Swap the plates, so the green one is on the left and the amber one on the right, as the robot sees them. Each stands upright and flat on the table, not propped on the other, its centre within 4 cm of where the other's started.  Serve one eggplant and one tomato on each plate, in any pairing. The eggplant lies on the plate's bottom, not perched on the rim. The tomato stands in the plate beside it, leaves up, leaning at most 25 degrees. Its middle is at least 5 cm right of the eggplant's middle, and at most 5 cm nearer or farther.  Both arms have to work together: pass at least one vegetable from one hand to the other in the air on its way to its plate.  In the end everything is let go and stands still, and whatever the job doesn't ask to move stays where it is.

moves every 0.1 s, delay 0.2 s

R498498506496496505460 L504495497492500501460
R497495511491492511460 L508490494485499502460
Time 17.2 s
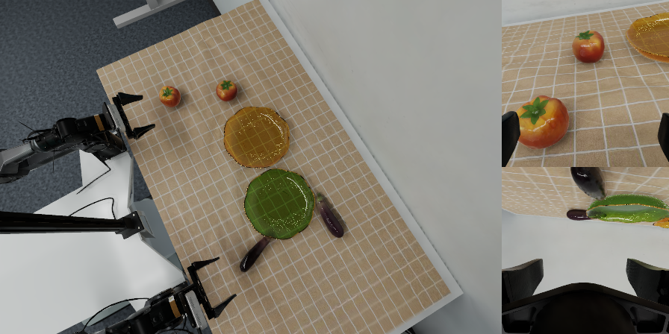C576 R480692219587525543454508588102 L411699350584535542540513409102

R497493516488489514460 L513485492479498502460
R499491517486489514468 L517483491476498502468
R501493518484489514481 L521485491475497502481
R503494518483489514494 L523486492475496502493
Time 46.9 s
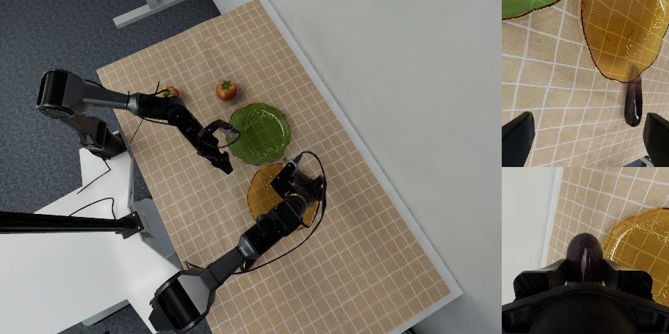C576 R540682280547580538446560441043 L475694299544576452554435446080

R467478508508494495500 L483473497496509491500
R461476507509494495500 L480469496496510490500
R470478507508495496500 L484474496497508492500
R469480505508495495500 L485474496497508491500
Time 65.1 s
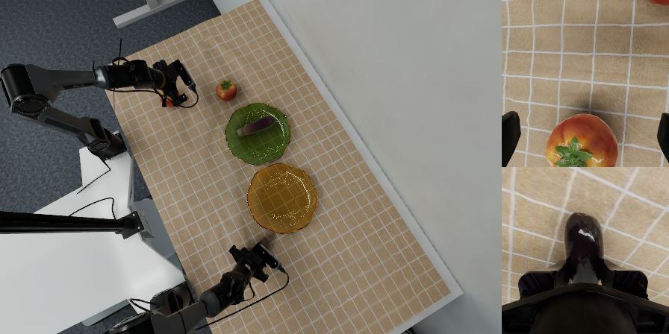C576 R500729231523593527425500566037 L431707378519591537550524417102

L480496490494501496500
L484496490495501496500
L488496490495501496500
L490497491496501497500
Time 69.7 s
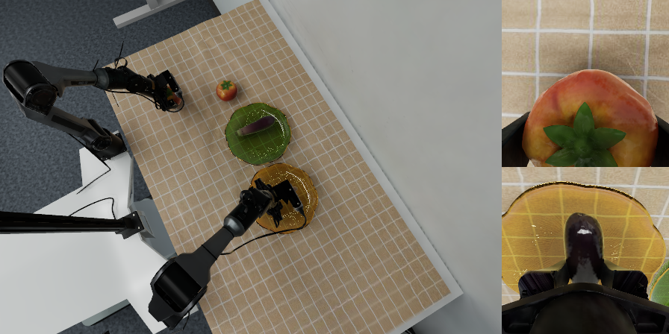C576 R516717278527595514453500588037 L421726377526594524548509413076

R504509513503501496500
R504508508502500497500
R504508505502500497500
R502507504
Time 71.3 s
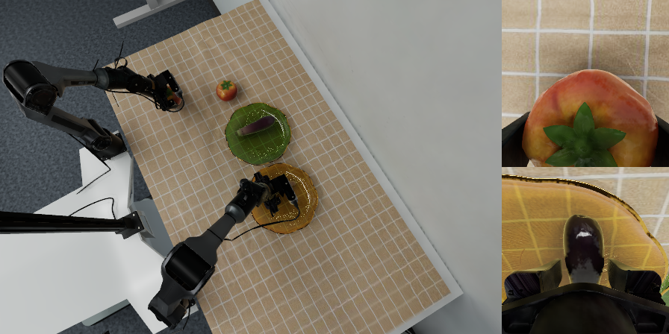C576 R516728284531594515457499590055 L421726377526594524548509413076

R501498501
hold
hold
hold
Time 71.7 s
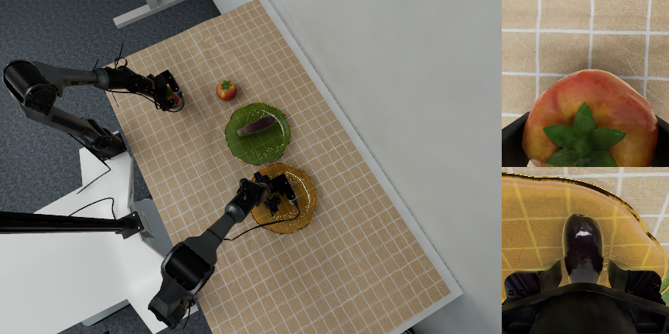C576 R517728285531594515457500590055 L421726377526594524548509413076

R499487500 L501487501
R498475499 L503473501
R492458496 L514459504500503500500
R488445495 L524451506501506499500
R476443489501498500500 L538454505501511500500
R466445483500497501500 L548459504501513500500
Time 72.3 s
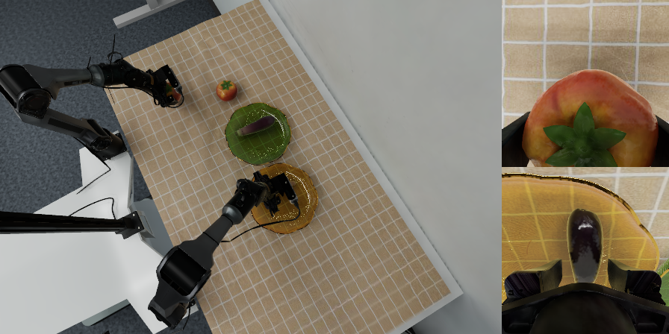C576 R516721284532594515457500590055 L423718378526594523546509412076

R460461478500496501500 L549470501500514500500
R458477474499496502500 L545481499500513501500
R459487473499496502500 L541488497500512502500
R472493481499498502500 L527494498499508502500
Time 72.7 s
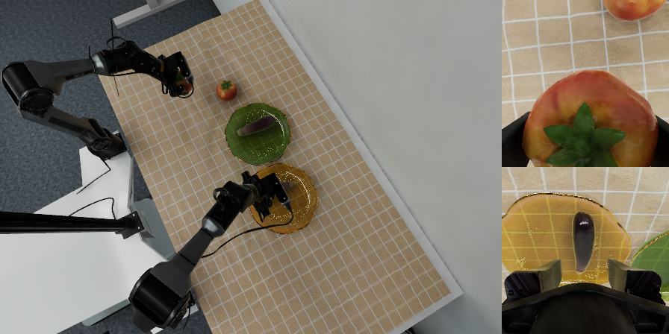C576 R506704280533593518453500588055 L439704379530593520535509407076

R473497481499498502500 L527494496500508501500
R470501478500498502500 L531492494500509501500
R465502473500497502500 L539489492500512501500
R475501481 L528493495500509501500
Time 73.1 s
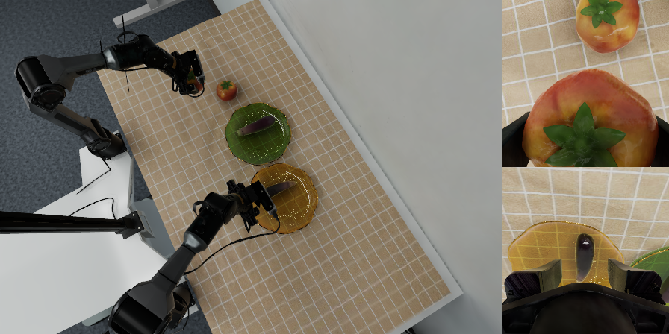C576 R496701273531593518449500586055 L449700377531594517525509404076

R477503481501497500500 L528495493500509501500
R475507479501497500500 L532496489500510501500
R471509474501496500500 L539494486500512500500
R480506481 L528496490500509500500
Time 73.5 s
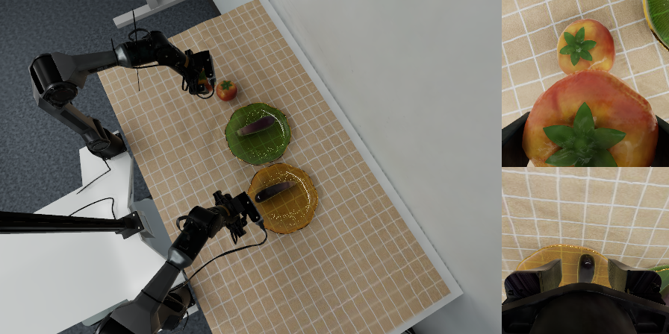C576 R487703266529594519446500584055 L460697375532594514515509402076

R490502491 L528499488500509500500
R498499498 L531501484500510500500
L538501479500512500500
L528501484499509500500
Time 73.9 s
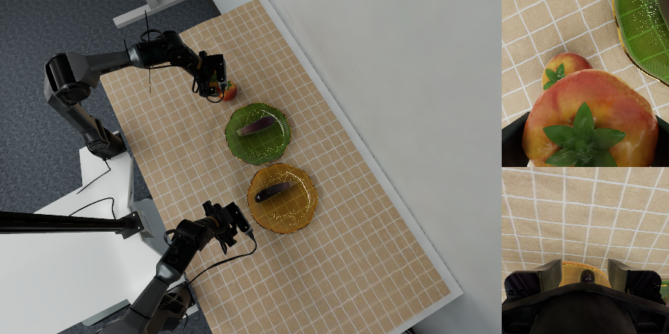C576 R480705260529594520444500583055 L470695371533594511505510401076

L527504482499509500500
L529507479499510500500
L535508474499512500500
L525507481499509500500
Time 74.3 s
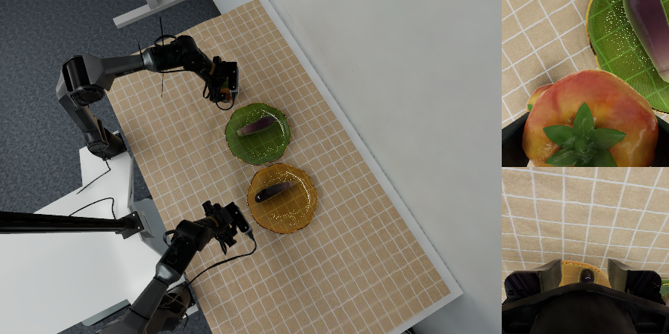C576 R480704260529594520444499583055 L480695365534594508494510401076

L524508479499508500500
L526510476499509499500
L532512471499511499500
L523509478499509499500
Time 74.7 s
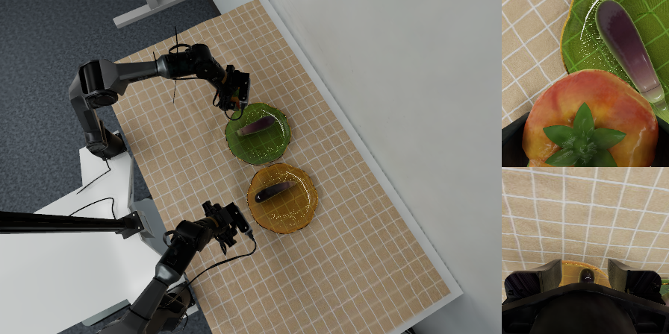C576 R480704260529594520444499583055 L488697358534594504484510402076

L521510477499509500500
L522511474499509500500
L527513467499511499500
L519511475499508500500
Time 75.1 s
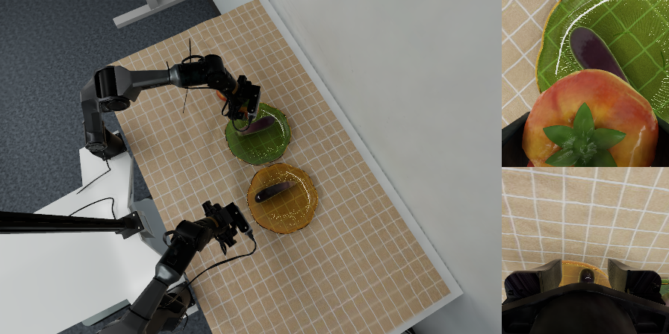C576 R480704260529594520444499583055 L496700351535594500474510404076

L518513474499509500500
L519515473499509500500
L522519467499511499500
L515515474499508499500
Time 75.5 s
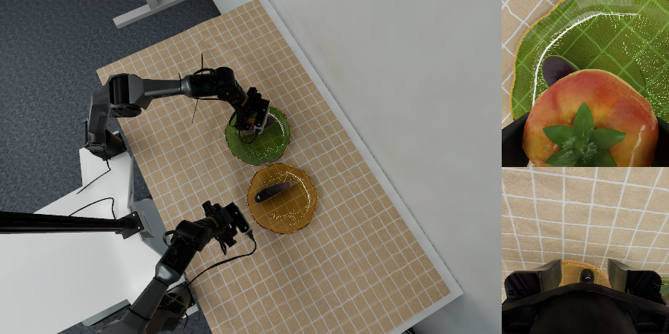C576 R480704260529594520444499583055 L503704342534594497465510407076

L513520477499507499500
L514523480499506499500
L516525481499506498500
L514522483499505497500
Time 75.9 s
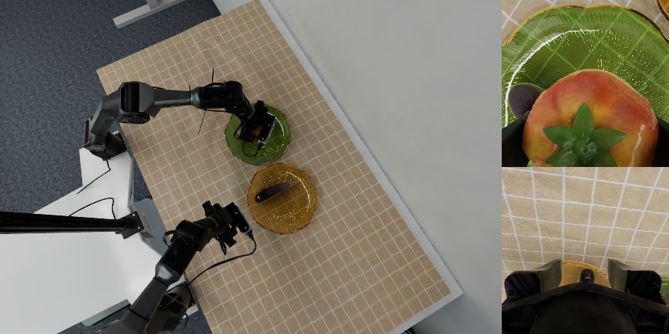C576 R480704260529594520444499583055 L506710333532594494456509410076

L511518489499503497500
L508516495499502497500
L505517498
L503517499
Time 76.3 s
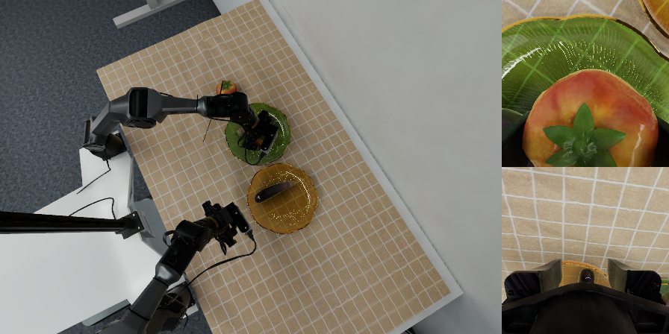C576 R480704260529594520444499583055 L509717329533594492452509412076

L503516499
L503514498
L503514499
L503514498
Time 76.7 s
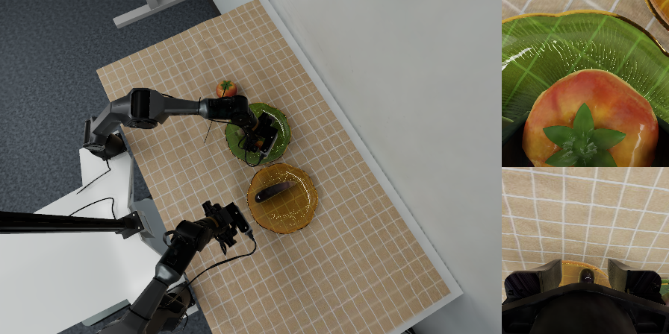C576 R480704260529594520444499583055 L509721328533594492452509413076

L503512498
L502509498
L502507498
L502505498500500499520
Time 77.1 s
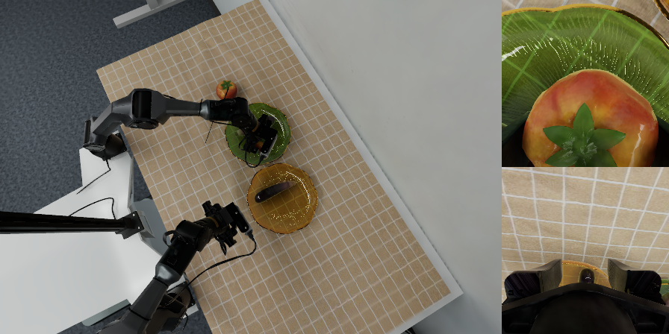C576 R480704260529594520444499583055 L509724328533594492452509413076

L502504499500500499520
L502504499500500499512
L502504500
L501504500
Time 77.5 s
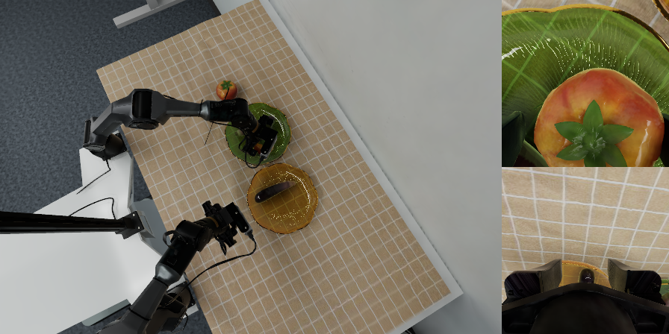C576 R480704260529594520444499583055 L510724328533594492452509413094

L500503500
hold
hold
hold
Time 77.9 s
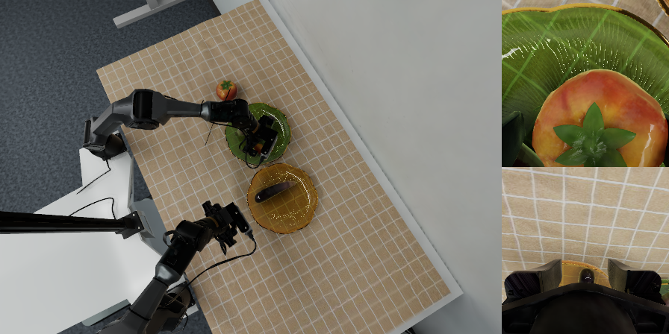C576 R480704260529594520444499583055 L510725328534594492452510413095

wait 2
L497487500
L494475501
L485461511497500500500
L477451521495499501500
L473457531493498501507
L471469538491497501507
